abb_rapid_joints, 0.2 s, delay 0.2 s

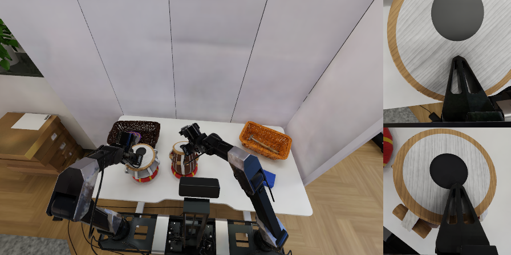R joints 48 130 -111 36 -5 7, 365 42 189, 47 36 -81, 62 -79 0, 0. L joints -6 89 -52 27 -1 0, 282 293 179, 44 -7 -89, -14 -99 0, 0. Camera -130 13 928, 65 2 -76, 6 -100 2
T_ROB_R: MoveAbsJ [48.0,129.7,-111.0,36.1,-4.7,7.5], vmax, fine, tool0;
T_ROB_R: g_MoveTo 0.0;
T_ROB_L: MoveAbsJ [-6.0,89.0,-51.9,27.4,-0.9,0.3], vmax, fine, tool0;
T_ROB_L: g_MoveTo 0.0;

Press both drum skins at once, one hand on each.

T_ROB_R: MoveAbsJ [46.3,130.2,-126.2,51.5,-3.1,6.0], vmax, fine, tool0;
T_ROB_R: g_MoveTo 31.9;
T_ROB_L: MoveAbsJ [0.5,85.9,-68.3,48.7,-3.7,6.3], vmax, fine, tool0;
T_ROB_L: g_MoveTo 45.8;
